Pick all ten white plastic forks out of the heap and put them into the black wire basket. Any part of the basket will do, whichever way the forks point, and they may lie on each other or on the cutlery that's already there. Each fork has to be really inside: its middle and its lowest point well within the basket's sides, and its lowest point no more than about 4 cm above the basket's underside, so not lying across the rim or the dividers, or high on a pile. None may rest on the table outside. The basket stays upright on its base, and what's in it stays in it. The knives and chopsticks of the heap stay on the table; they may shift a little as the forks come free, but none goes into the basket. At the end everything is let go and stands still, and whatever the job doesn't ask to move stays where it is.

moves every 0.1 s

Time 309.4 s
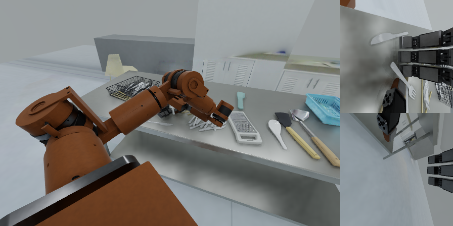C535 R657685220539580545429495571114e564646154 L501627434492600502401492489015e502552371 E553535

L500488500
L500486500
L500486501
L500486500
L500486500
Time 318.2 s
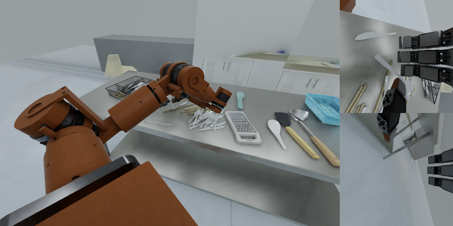C535 R657685220539580545429495571114e564646154 L497613442492600505402493484013e500545370 E553535

L484484553492507499500e472480522
L480482558491508499500e467479524
L474481561491510500500e461478525
L471479560491512501500e456478523
L467481557489513503500e452480522
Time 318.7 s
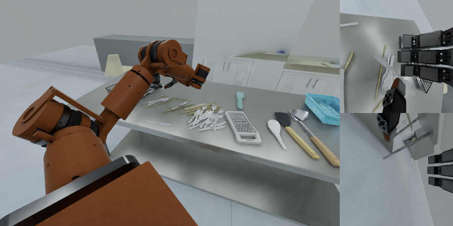C535 R657685220539580545429495571114e564646154 L484603476489599487401490505013e479533384 E553535

L463483555489514504500e449483521
L462486550490515505500e448488518
L462489544490515506500e447491515
L462494538490515507500e448496513
L465499533491516507500e449500510
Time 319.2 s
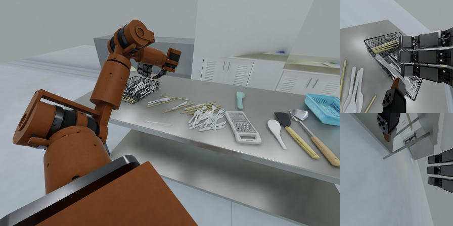C535 R657685220539580545429495571114e564646154 L464597500471592474408482535013e452527392 E553535

L469503527492516507500e453503508
L474506521493515507500e458505505
L479508517494514506500e463507504
L483509513496512506500e469508503
L488508509497510505500e476508502
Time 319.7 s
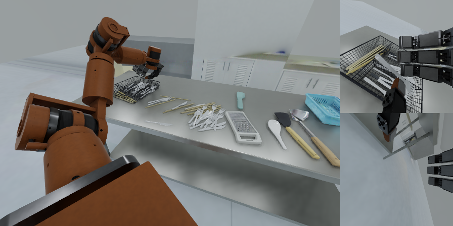C535 R657685220539580545429495571114e564646154 L452601509453584474423476559013e433530395 E553535

L492507506497507503500e483506501
L496504503498504501500e490503500
L499502501e496501500
hold
hold
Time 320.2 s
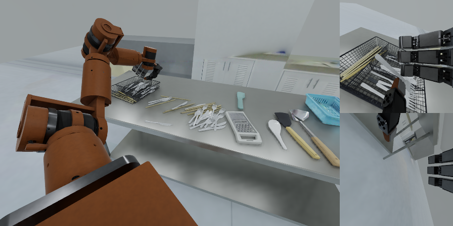C535 R657685220539580545429495571114e564646154 L451602510450583474427476564013e428532395 E553535

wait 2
L502504497501501500500
L503508495
L502510497
L500513499
L500513500
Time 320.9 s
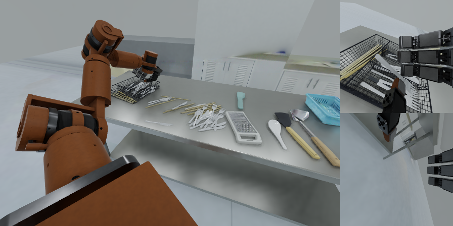C535 R657685220539580545429495571114e564646154 L451607509449583476428475565013e428533396 E553535

L500512500
L500511500
L500510500
L500505500
L500501500500500500513
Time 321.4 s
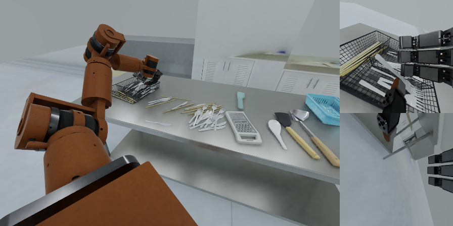C535 R657685220539580545429495571114e564646154 L451612509449582475428475565013e428536397 E553535

L500500500500500500513
hold
hold
hold
hold
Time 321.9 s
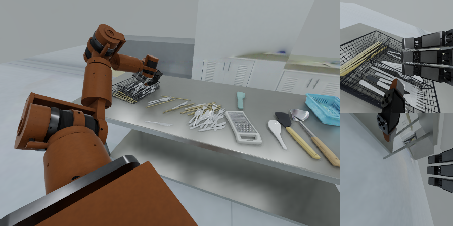C535 R657685220539580545429495571114e564646154 L451612509449582475428475565025e428536397 E553535

L500494500
L500489500
L500487500
L501486500
L501486500
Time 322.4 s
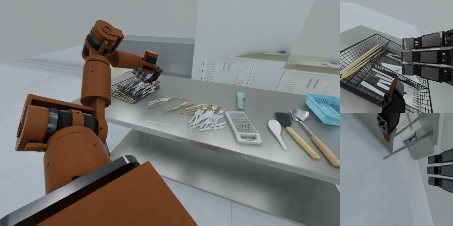C535 R657685220539580545429495571114e564646154 L451606509449583475428475565025e428533396 E553535

L500489500
L500495500
hold
hold
hold
L504495501501500500500e504499500
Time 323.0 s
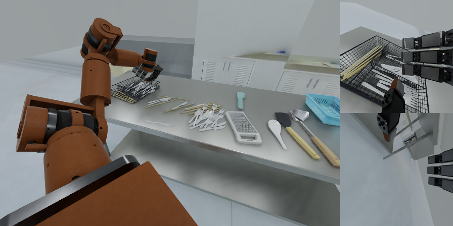C535 R657685220539580545429495571114e564646154 L451603509449583476428475565025e429532395 E553535

L515482504505498500500e514496500
L532468506510497500500e528495501
L553458504514497498500e542494500
L574456497516497496500e555497498
L593462485517498494500e565503494
